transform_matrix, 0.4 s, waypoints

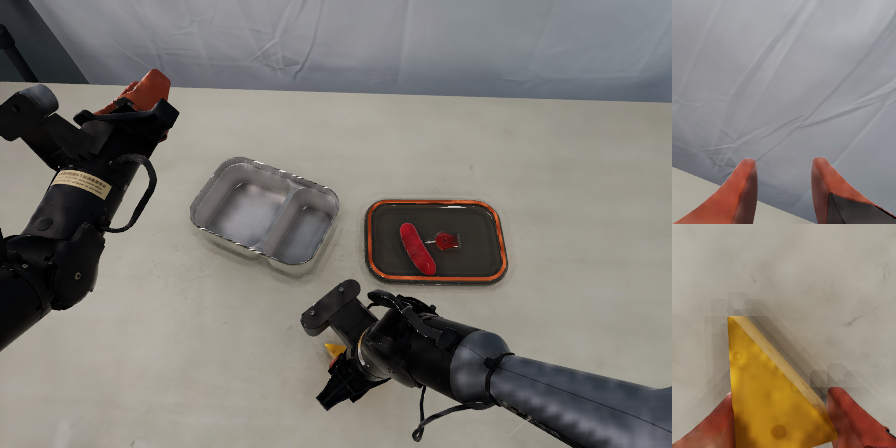R 208 -26 25, 13 12 -98, 70 -72 0, 45. L 424 226 303, 99 -14 -1, -11 -81 57, 30. Camera 64 2 648, 50 2 -86, 5 -100 0
right matrix: 0.708 0.695 0.125 0.208 0.684 -0.719 0.123 -0.026 0.176 -0.001 -0.984 0.025; gripper: 0.045
left matrix: 0.093 -0.109 0.990 0.424 0.567 -0.811 -0.142 0.226 0.818 0.574 -0.014 0.303; gripper: 0.030

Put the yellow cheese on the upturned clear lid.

right matrix: 0.805 0.580 0.127 0.233 0.574 -0.815 0.085 -0.044 0.153 0.005 -0.988 0.066; gripper: 0.039
left matrix: 0.095 -0.109 0.990 0.424 0.568 -0.810 -0.144 0.225 0.818 0.576 -0.015 0.304
